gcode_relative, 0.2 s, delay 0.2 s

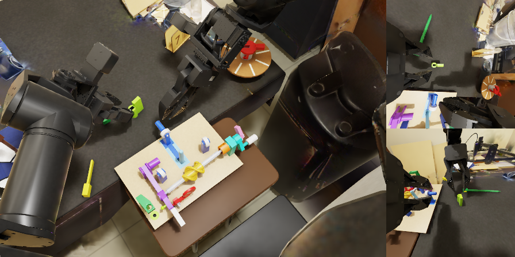R 461 31 105, -4 71 -70, 2 -70 -71, 22. L 563 100 64, 13 -49 -86, -97 -24 -1, 40. Camera 134 182 787, 35 -24 -91, -58 -82 0

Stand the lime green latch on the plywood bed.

T1 G91 G1 X0.0 Y0.0 Z0.0 A0.0 B0.0 C0.0 S22.0
T2 G91 G1 X1.8 Y-4.1 Z-7.7 A-0.1 B0.3 C0.0 S0.0
